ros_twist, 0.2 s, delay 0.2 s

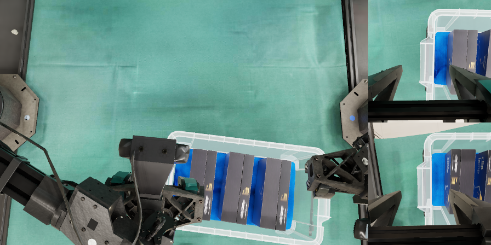R -173 -259 217, -41 3 -91, 10 99 -1, 64. L -147 47 215, 44 -1 -90, -7 -100 -2, 64. Camera -157 -7 795, 19 2 -98, 2 -100 -2

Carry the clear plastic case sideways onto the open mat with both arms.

right_twist: {linear: {x: -0.003, y: -0.002, z: 0.000}, angular: {x: 0.00, y: 0.00, z: 0.00}}
right_gripper: {position: 0.064}
left_twist: {linear: {x: 0.000, y: 0.000, z: 0.000}, angular: {x: 0.00, y: 0.00, z: 0.00}}
left_gripper: {position: 0.064}
